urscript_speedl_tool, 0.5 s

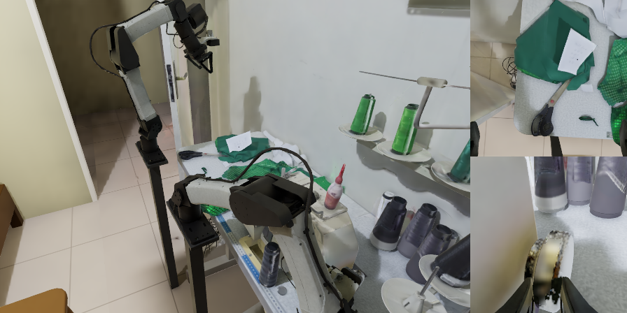R 258 597 411, 68 18 71, 72 7 -69, 22. L -124 262 1161, 40 89 21, 50 -2 -86, 98. Camera 659, 0 51 86, 100 0 0

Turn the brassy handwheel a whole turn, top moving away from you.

speedl(in_tool([0.034, 0.006, 0.009, -0.01, -0.99, 0.37]), a=5) # right
rq_move(238) # right
speedl(in_tool([0.000, 0.000, 0.000, 0.00, 0.00, 0.00]), a=5) # left
rq_move(0) # left
